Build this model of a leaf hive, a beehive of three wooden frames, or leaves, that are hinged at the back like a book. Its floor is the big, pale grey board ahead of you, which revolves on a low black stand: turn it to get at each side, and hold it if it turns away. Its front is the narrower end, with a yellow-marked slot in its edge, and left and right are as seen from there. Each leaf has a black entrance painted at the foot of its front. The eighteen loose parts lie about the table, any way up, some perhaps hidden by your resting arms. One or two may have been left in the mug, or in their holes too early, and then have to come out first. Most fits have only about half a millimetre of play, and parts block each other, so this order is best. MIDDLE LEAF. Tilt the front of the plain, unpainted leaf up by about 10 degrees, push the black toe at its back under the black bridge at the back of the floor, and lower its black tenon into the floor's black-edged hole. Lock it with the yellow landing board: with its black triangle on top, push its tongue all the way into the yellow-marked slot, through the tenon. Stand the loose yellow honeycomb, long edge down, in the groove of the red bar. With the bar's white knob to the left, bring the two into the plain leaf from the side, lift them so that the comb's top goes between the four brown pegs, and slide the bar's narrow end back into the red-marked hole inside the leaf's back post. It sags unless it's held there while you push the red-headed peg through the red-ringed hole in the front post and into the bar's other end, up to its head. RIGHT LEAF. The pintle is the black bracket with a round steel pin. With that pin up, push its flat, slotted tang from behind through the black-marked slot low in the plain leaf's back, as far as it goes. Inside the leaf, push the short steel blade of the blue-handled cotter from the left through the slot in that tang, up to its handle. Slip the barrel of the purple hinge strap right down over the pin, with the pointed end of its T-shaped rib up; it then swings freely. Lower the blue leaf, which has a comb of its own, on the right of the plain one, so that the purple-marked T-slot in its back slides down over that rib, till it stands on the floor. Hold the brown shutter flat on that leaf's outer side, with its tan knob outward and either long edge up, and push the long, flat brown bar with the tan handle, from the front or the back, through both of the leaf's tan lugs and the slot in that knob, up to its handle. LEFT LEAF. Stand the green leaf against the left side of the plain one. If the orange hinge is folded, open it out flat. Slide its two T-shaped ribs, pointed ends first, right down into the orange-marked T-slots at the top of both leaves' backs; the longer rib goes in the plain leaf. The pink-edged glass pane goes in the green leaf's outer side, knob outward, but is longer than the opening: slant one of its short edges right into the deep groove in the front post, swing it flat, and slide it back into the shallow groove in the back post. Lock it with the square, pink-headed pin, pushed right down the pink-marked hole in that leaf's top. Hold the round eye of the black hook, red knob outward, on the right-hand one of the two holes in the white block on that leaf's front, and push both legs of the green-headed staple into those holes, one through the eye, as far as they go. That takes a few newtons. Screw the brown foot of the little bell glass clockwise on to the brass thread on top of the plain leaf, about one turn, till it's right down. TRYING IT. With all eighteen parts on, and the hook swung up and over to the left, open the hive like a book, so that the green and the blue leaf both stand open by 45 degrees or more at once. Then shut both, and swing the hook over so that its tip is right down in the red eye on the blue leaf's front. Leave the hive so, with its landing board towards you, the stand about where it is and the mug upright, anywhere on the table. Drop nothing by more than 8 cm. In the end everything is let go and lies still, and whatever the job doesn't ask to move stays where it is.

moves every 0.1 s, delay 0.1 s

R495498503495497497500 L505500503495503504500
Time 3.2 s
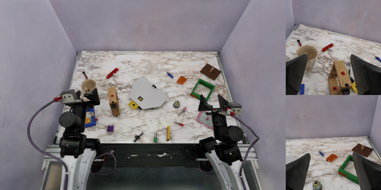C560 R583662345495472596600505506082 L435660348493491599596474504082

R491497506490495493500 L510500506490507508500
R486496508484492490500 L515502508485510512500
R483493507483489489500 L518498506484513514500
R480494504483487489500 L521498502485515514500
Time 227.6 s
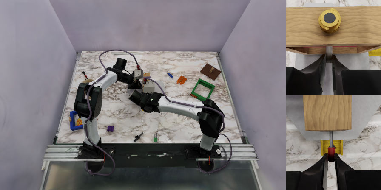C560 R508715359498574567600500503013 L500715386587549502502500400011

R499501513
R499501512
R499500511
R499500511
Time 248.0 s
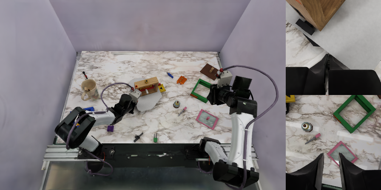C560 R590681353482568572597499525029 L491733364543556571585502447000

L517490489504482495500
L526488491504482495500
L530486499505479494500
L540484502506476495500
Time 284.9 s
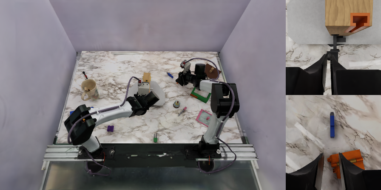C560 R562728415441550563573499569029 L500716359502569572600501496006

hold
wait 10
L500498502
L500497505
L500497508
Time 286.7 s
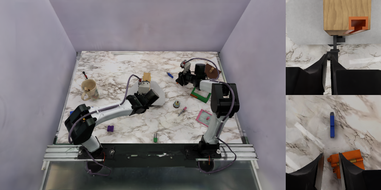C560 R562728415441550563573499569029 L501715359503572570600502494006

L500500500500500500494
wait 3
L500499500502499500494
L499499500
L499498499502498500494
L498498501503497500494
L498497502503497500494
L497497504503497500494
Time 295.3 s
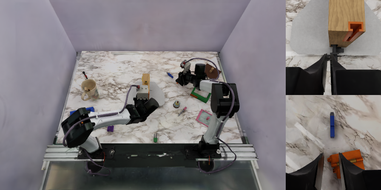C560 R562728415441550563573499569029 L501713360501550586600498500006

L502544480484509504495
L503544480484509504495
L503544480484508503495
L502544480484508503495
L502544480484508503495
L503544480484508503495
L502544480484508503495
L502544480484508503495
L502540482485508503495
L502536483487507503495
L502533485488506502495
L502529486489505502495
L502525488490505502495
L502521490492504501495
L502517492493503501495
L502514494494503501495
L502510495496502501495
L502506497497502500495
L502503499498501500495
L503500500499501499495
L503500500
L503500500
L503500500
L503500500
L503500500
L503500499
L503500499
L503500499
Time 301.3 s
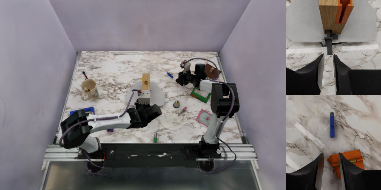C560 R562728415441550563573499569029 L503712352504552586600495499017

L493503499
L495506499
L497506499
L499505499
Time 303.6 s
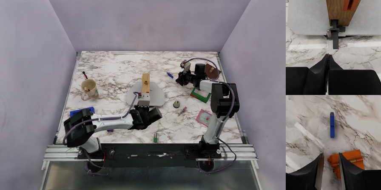C560 R562728415441550563573499569029 L501720348498559581600503500000

L510509494494501497500
L509509497496501497500
L508505499497501497500
L508506500498501497500
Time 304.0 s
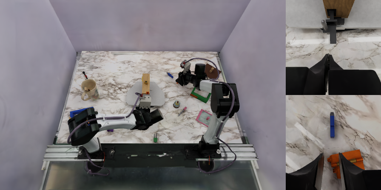C560 R562728415441550563573499569029 L502724347498562579600503500000

L506507501498501497500
L505506502498501497500
L504506504498501498500
L503503507
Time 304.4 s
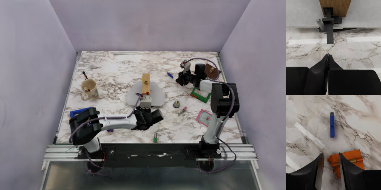C560 R562728415441550563573499569029 L504725347500562579600501500000

L503502509
L502501510
L501500509
L502500505
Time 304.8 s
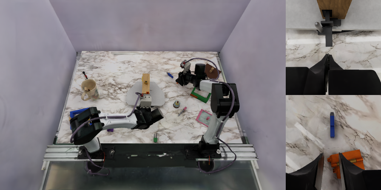C560 R562728415441550563573499569029 L504725349499562579600500501000

L503500503
L503500503
L502500503
L502500502
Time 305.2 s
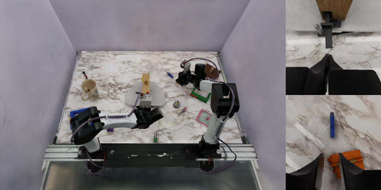C560 R562728415441550563573499569029 L504726349500562578600500500000

L502499502
L502499502
L502499501
L502498501
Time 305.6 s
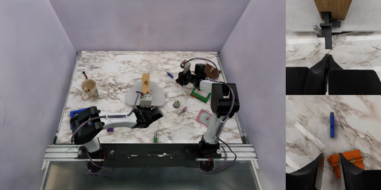C560 R562728415441550563573499569029 L504726350501563577600501499000

L502498501
L502498501
L502498501
L501498501
L502498501
L501498501
L501498501
L501498501
L501498501
L501498501
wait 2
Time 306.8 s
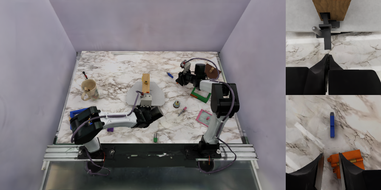C560 R562728415441550563573499569029 L504726350501563578600500499000

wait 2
L500499502
L499499503
L499498505
L499498506
L500498506
L501499505
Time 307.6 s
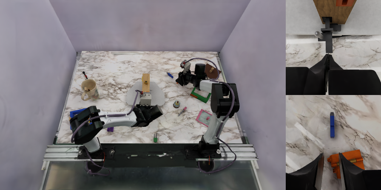C560 R562728415441550563573499569029 L504725352500563578600500500000

L502499505
L502499506
L502498508
L502498509
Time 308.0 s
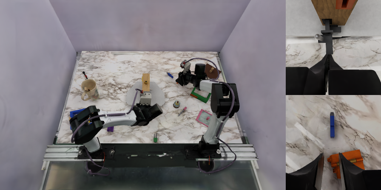C560 R562728415441550563573499569029 L504725352501564577600500498000

L502497511
L501497513
L500500500500500500500
L500500500
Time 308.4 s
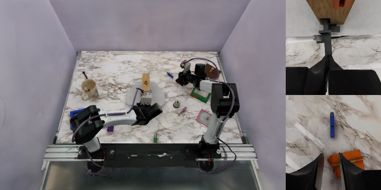C560 R562728415441550563573499569029 L504726352502566575600501497000

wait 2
L499498501
L499497501
L499496501
L499495501
L499495501
L499494502
L499494503
L499493504
L499493505
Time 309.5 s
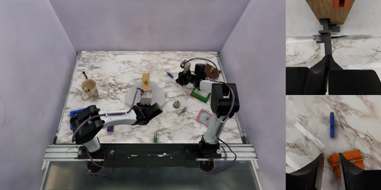C560 R562728415441550563573499569029 L504726352502566575600501497000

L500493506
L499494505
L499494505
L499495504
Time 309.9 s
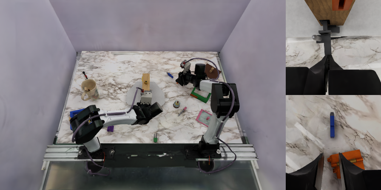C560 R562728415441550563573499569029 L504725353502566575600501497000

L499495504
L499496503
L499496503
L500497502
L499497501
L500498500
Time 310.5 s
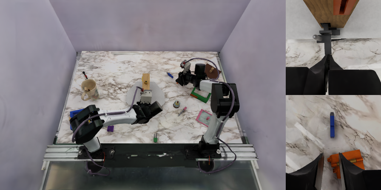C560 R562728415441550563573499569029 L504725354502565576600501497000

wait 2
L500499501
L500499503
L500499505
L500499506
L501499507
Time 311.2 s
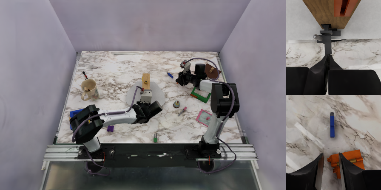C560 R562728415441550563573499569029 L504724354501565576600502497000

L501499508
L502500509
L502501509
L503502506
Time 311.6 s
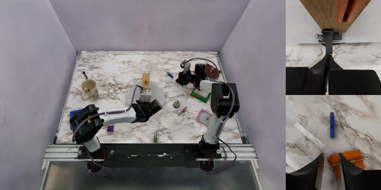C560 R562728415441550563573499569029 L503724356501565576600502498000

L503502504
L504502503
L504502503
L503503503
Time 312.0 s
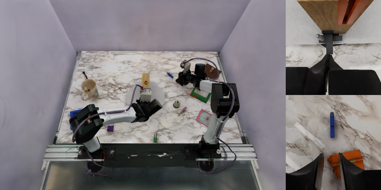C560 R562728415441550563573499569029 L503724356501565576600502497000

L504503503
L504502503
L500500500500500500500
hold
hold
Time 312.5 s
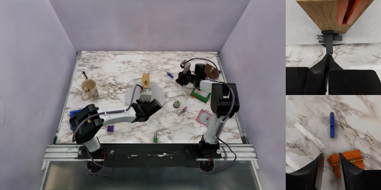C560 R562728415441550563573499569029 L503724356501565576600502497000

hold
L500500492
L500499485
L500490475
L498481468
L486473470497506504532
L473467479495511507532
L453465492495512508527
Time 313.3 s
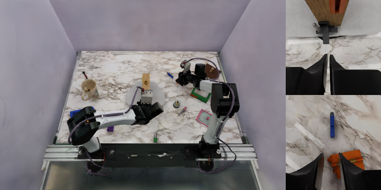C560 R562728415441550563573499569029 L503716351504564577600500494030

L443468497493514509500
L442479497494511507500
L446493493494509506500
L453504490493508505500
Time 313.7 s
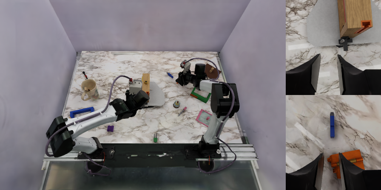C560 R562728415441550563573499569029 L487699357508560580600498492031

L469513487492508505500
L470511488494505502500
L470509488496503499500
L463505490498500496500
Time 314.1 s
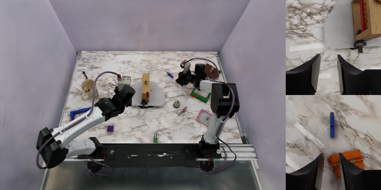C560 R562728415441550563573499569029 L477696358508559580600497492031

L472506491498501496500
L475504491500500495500
L477506491501500495500
L475507492502499494500
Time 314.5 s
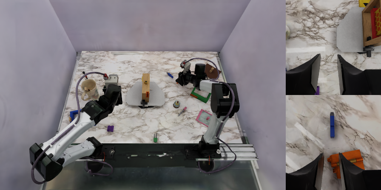C560 R562728415441550563573499569029 L465692358505554584600491499031

L468506493504496494500
L469508492504496494500
L470513492503497495500
L470520491502497497500
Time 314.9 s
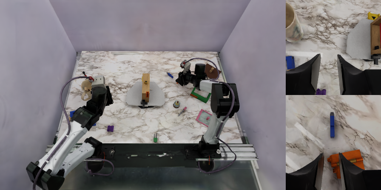C560 R562728415441550563573499569029 L450688358497545589598484512031

L471525490501497499500
L472529489500498500500
L477538488495500501500
L483545489491502502500
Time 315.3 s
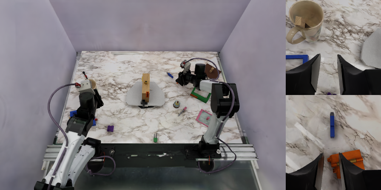C560 R562728415441550563573499569029 L435691355484541590596484524031

L489551489488504503500
L499544492489506502500
L501545490488507502500
L501546488487507501500
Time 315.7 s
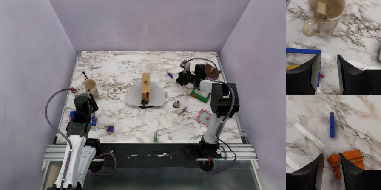C560 R562728415441550563573499569029 L428700352479546586595490529031

L500549487485506501500
L500552484483506500500
L504550484483507500500
L506546485485507499500
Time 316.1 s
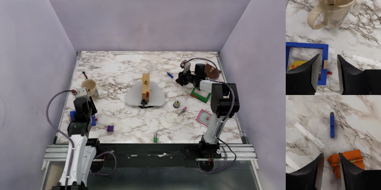C560 R562728415441550563573499569029 L424709350476554581595496531031

L507544484486507498500
L508540485487507497500
L508537485487507497500
L511532487489507496500
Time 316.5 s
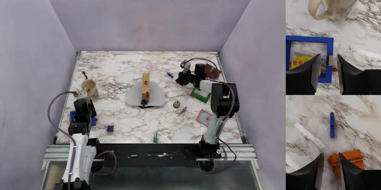C560 R562728415441550563573499569029 L423716347475560576595500531031

L512531487489507496500
L512530487490506496500
L511532486489506496500
L511533485489505496500
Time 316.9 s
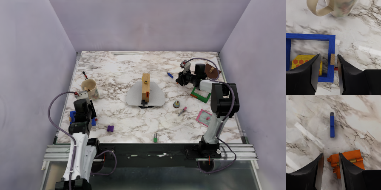C560 R562728415441550563573499569029 L422718346476562575595501530031

L510532485489505496500
L511531485489505495500
L511528486490505495500
L512526487491505495500
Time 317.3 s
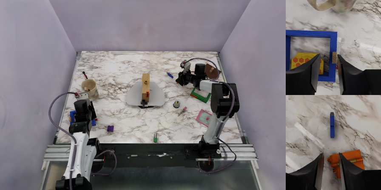C560 R562728415441550563573499569029 L422720345475564573595502530031

L513525488492506495500
L513524488492506495500
L513524488492506495500
L513523488492505495500
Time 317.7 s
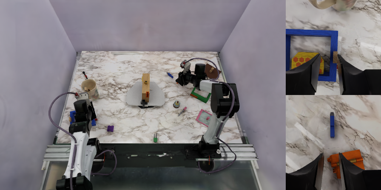C560 R562728415441550563573499569029 L422721345476565572596502529031

L512520490493505496500
L509513493495503497500
L505506497498502498500
L503501499
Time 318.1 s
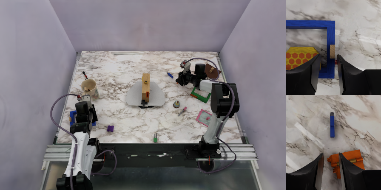C560 R562728415441550563573499569029 L424727342481570568596501527031

L502500501
hold
hold
hold
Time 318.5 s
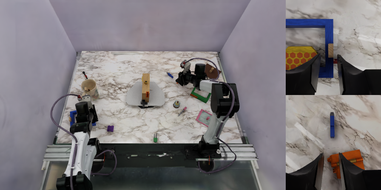C560 R562728415441550563573499569029 L425727342482571568597500526031

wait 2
R499501502
R497502505
R496503507 L499498501
R495503509
R494505511
R494507512
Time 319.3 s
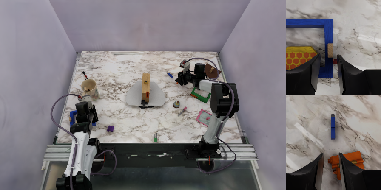C560 R561728416440549563572498569029 L425727342482571568597500525031

R495510512
R496509512
R496508512
R495508512
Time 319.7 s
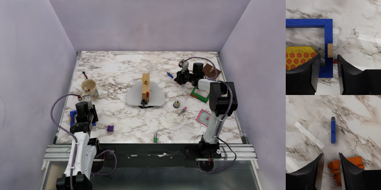C560 R559729417440550562572499570029 L425727342482571568597500525031

R494509512
R496508511
R496507512
R496507512
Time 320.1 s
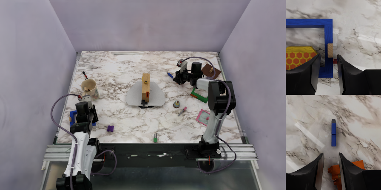C560 R558731419440550562571499570029 L425727342482571568597500525031

R495507514
R496507511
R496508511
R496507511
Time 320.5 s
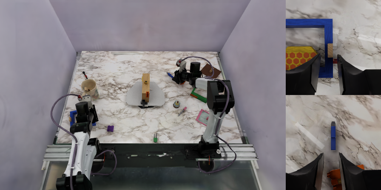C560 R556732420440551562571499570029 L425727342482571568597500525031

R495507513
R494508513
R494508513
R496508512
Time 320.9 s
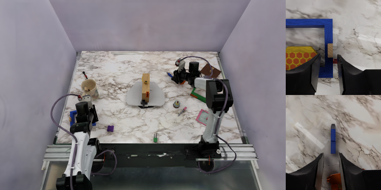C560 R555733422440550562571499570029 L425727342482571568597500525031

R497506510
R499505508
R499504508
R499504508
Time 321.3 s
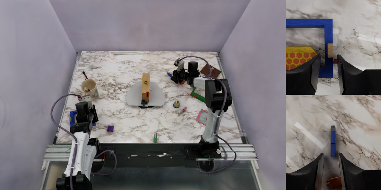C560 R554733423440551562572499570029 L425727342482571568597500525031

R499504507
R499504506
R500503503
R500500502
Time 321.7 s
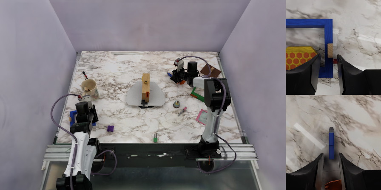C560 R554735424441551563572499569029 L425727342482571568597500525031

R501498502
R500498501
hold
hold
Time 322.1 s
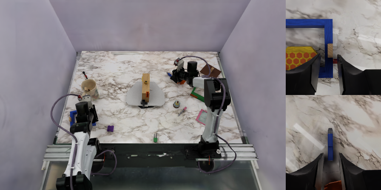C560 R554734425441550563573499569029 L425727342482571568597500525031

hold
R500500499499500500471
R500500499499500500471
R500500499499500500482
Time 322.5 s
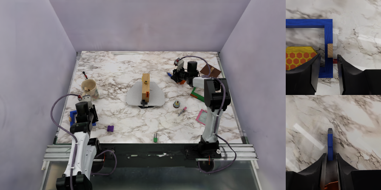C560 R554734425441550563573499569009 L425727342482571568597500525031

R500500499499500500492
R500500499499500500492
R500501499499500500492
hold
R500501498
R500501498
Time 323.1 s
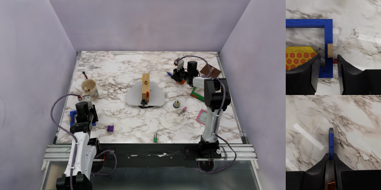C560 R554734425441550563573499569009 L425727342482571568597500525031

hold
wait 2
R500492499
R500484499
R500471493500498500492
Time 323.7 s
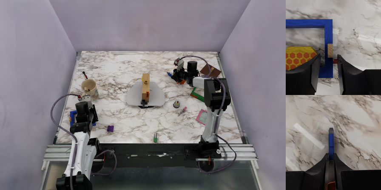C560 R554734425441551563573500569009 L425727342482571568597500525031

R500460487500497499492
R499446471501492498492
R498436458503487498492
R496442450504484498492
